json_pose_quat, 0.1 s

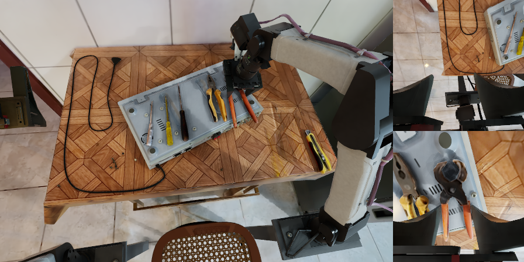R 440 -170 54, 31 1 -95, 1 -100 -1, 62. L 278 359 229, 48 -1 -87, 1 -100 1, 86. Camera 46 58 589, 44 -12 -89, -13 -99 7
{"right": {"position": [0.440, -0.170, 0.054], "rotation": [0.004, -0.988, -0.005, -0.157], "gripper": 0.062}, "left": {"position": [0.278, 0.359, 0.229], "rotation": [0.004, 0.968, 0.004, 0.250], "gripper": 0.086}}

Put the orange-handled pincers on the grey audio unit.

{"right": {"position": [0.440, -0.170, 0.053], "rotation": [-0.003, -0.986, -0.002, -0.165], "gripper": 0.073}, "left": {"rotation": [0.004, 0.968, 0.004, 0.251], "gripper": 0.087}}
